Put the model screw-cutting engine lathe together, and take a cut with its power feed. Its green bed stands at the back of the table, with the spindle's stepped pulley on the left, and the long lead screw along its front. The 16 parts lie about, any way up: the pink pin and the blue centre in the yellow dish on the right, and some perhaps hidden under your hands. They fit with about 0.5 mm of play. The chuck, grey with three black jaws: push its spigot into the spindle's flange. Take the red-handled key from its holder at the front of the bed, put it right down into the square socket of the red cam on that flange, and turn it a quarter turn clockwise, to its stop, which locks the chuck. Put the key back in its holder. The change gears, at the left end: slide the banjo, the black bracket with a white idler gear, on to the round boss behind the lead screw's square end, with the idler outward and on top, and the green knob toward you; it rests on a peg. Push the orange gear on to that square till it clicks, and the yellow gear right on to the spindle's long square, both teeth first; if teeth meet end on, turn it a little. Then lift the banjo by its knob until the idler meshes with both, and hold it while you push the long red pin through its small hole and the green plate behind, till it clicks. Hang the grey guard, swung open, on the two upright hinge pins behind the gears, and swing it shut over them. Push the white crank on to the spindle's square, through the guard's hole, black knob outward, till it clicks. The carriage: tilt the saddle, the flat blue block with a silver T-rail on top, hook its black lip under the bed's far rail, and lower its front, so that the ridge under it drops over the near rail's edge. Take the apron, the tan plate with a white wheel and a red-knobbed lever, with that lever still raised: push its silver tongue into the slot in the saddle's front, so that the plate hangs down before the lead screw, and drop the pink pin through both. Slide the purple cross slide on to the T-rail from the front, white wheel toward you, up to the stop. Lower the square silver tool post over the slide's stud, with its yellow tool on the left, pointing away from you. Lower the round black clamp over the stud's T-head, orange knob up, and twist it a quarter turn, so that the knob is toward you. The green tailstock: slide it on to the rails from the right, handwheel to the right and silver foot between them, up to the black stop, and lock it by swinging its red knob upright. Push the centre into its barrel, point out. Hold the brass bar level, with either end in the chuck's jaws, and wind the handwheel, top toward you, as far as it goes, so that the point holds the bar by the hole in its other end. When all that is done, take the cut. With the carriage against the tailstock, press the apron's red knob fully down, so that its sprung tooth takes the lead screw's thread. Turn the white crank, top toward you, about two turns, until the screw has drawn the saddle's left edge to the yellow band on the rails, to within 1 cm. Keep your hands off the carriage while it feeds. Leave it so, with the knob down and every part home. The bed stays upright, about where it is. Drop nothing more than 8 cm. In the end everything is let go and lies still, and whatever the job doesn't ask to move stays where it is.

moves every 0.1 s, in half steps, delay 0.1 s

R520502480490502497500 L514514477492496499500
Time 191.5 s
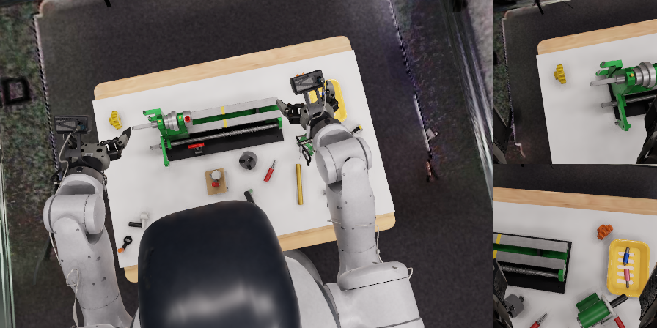C582 R534777337474558577595503531121e567770218 L418768313500557582600499501121e429765190

R537504459481504492500 L526526452484492499500
R535498469487504493500 L527522458488496497500
R535498469487504493500 L527522458488496497500
R542502457479506492500 L530530448484492499500
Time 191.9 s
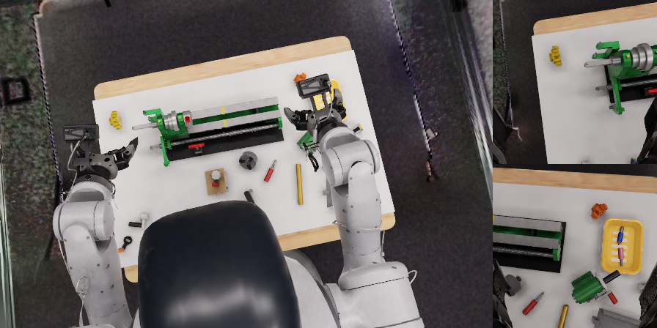C582 R539778330478568570596502529121e569769218 L421772306497564577600498506121e432765186

R535498469484504495500e540492505 L527522460488494499500
R534496471486504495500e552488508 L529522458488496497500
R545502460481504488500 L530528448484492497500
R535498469487502491500 L527524458486494497500
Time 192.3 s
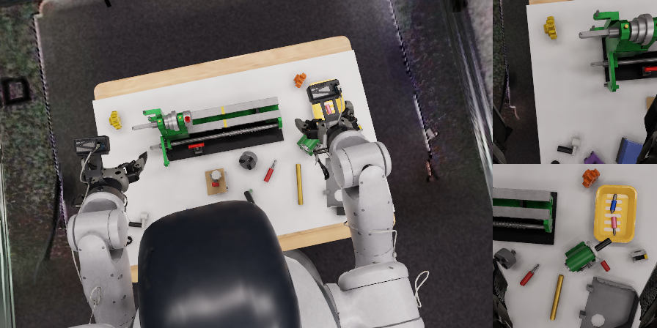C582 R547779322483578560597502525121e577767219 L426777297493571570599498511121e436764180

R532498471487504493500e631440517 L527522460488496497500
R539502465483504491500e653418520 L525524458488494499500
R547502468485500485500 L527524458488494499500
R528500482493498491500 L518512475492498497500
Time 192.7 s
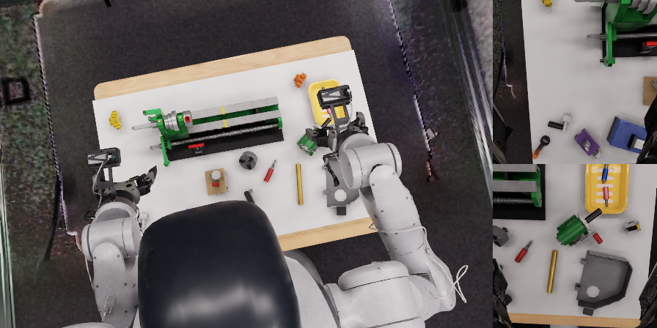C582 R553779315488585551598501521121e597757222 L431782288491577563599499516121e440762175

R521500484495500494500e548458506 L516510481494498498500
R518500481492502495500e550454508 L514510479494498500500
R521500484493500493500 L514512477494498500500
R517500487494500496500 L511508483494498498500
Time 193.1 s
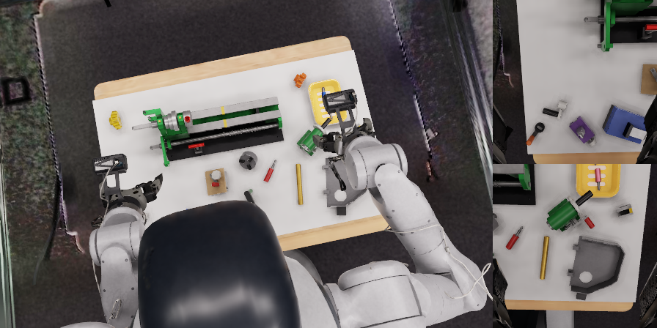C582 R557779311491588546598499521121e607749223 L433784284490580559598499518121e442761173

R511500489494500498500e532464507 L511508487e525494494
R511500489494500498500e537456509 L507506489496498500500e529494492
R515500491496500494500 L507506487
R513500491496502496500 L509504489496498500500
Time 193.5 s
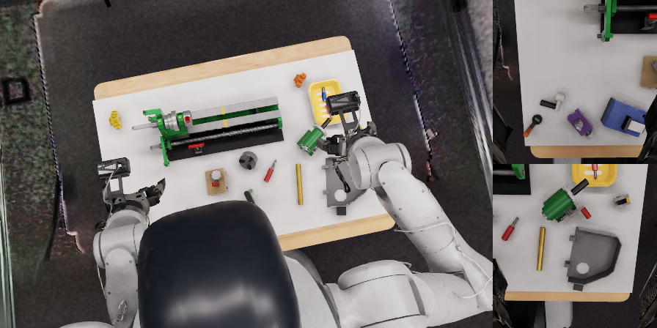C582 R559779309492590543598498520121e612743224 L435786281490582556598499520121e445760171

R509500491e526462506 L509506489
R506498496e524464506 L506502495e516494495
R508500497 Le514496497
hold
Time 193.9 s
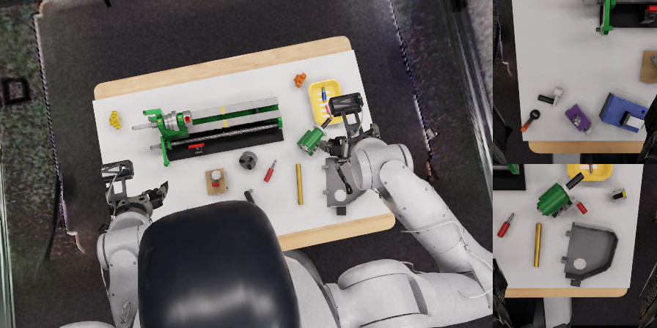C582 R561779307494591542598498519121e616738224 L436787279490583554598499520121e447759170

hold
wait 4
Re515474511
Re529448518
R504500500e532436523
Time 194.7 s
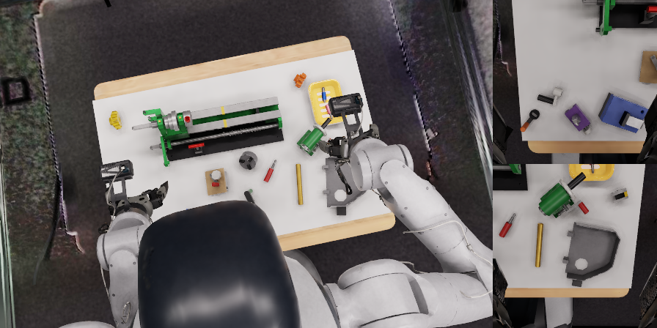C582 R560779307493591542598499519121e617734225 L436787279489583554598499520121e448759170

R504500500e528434522
R506500500e524432524
R506502498e522430524
R506502498e518430524
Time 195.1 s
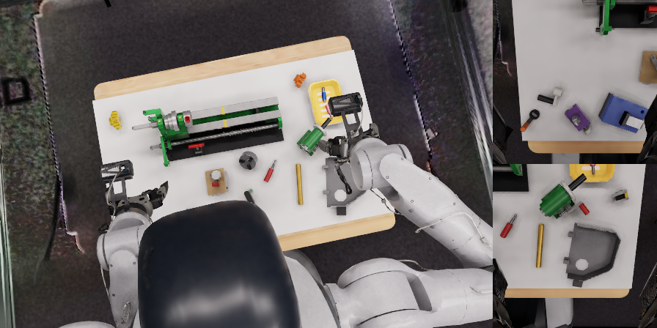C582 R560779308493590542598499519121e623721229 L436787279489583554598499520121e448759170

R506502498e512430525
R504504498e508430525
R504506496e504442520
R505508492e501458514
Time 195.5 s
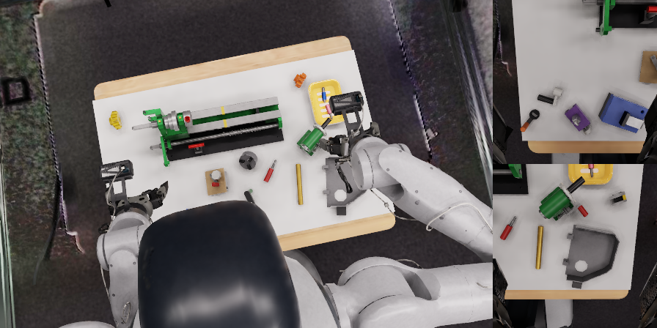C582 R560778308493590543598498519121e626708233 L436787279489583554598499520121e448759170

R505510490e501470512
R503512490
R501510490
R500504496
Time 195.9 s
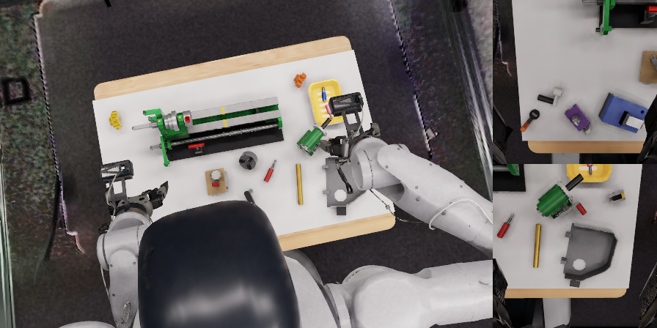C582 R561779308494591542598497520121e626703235 L436787279489583554598499520121e448759170

hold
hold
R476518496494510504460
R452536494487520509460
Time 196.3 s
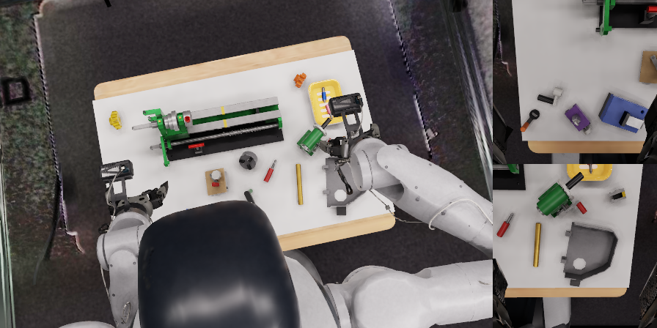C582 R560779307494591541598498518115e625703237 L436787279489583554598499520121e448759170

R450540492487516507460
R450542492490516505476
R445546492489520509488
R452538494490518505500
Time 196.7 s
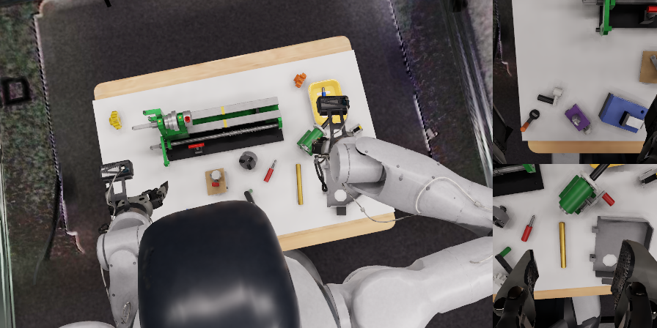C582 R549787305492594534600507503067e621702250 L436787279489583554598499520121e448759170

R458532503492520501500e446458592
R451536506492522503500
R452538496492518505500
R450542492489518507500
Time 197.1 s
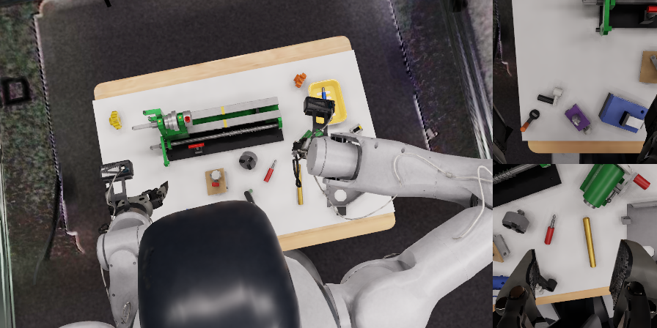C582 R539795304493596528598512486066e611698266 L436787279489583554598499520121e448759170

R445546492489520509500e449512554
R450540494491518507500e448500552
R454538494490516505500
R448542496489520507500
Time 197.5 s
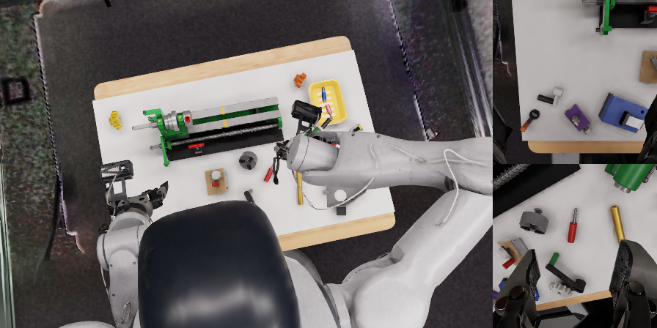C582 R528803303490597522594517471066e602701276 L436787279489583554598499520121e448759170

R450540494491518507500
R448540492489518509500e443506538
R446544494487522509500e435502541
R456538500492518503500
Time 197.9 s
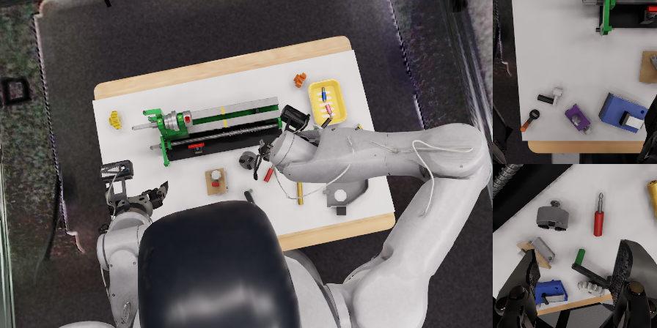C582 R517811301485598516587520455066e593705283 L436787279489583554598499520121e448759170

R458534499494516505500
R460532495493514507500
R468528495494512505500e452496520
R476524496494510502500e454490520
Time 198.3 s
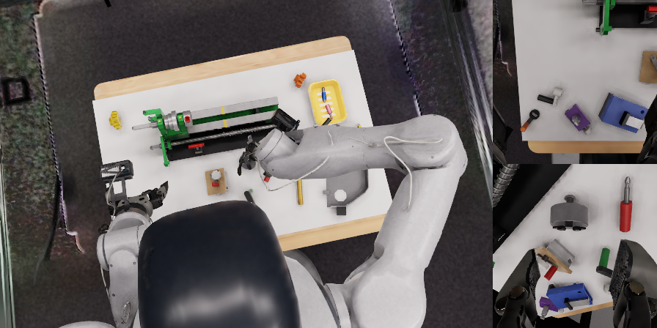C582 R508817300482598512580522444066e584708287 L436787279489583554598499520121e448759170

R482516503498506500500
R490516505
R498518504e471486512
R498518504e465478513
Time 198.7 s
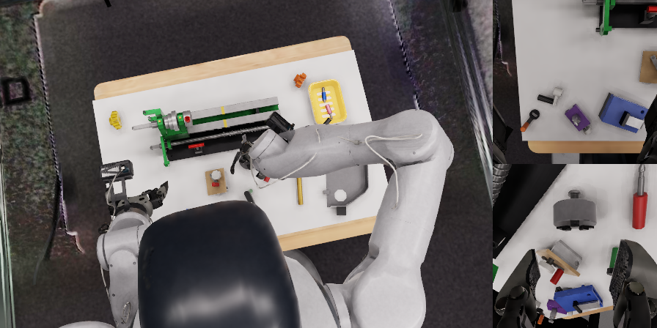C582 R504821300482598511577521440066e577707290 L436787279489583554598499520121e448759170

R501514508
R501514508
R502514506e469484508
R502512502e463476509
